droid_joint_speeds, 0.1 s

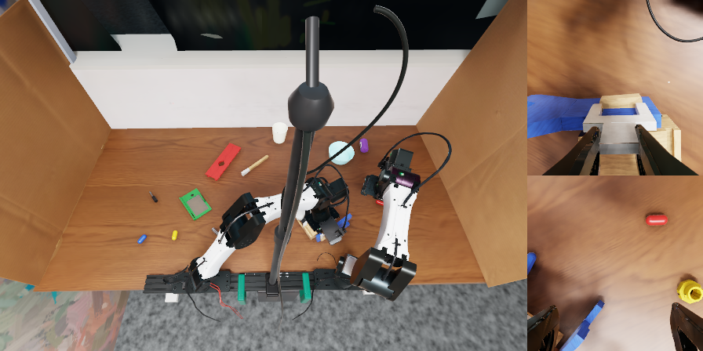R joints -23 69 69 -66 0 1, 244 -363 221, 38 -17 -91, -42 -91 -1, 66. L joints -65 124 107 -62 19 90, 153 -195 110, -20 -31 -93, -42 88 -20, 19. Camera -184 42 995, 55 -2 -84, -2 -100 1

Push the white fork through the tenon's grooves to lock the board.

[0.00, 0.00, 0.00, 0.00, 0.00, 0.00, 0.27, 0.01, -0.02, -0.08, 0.07, 0.02, 0.01, 0.94]
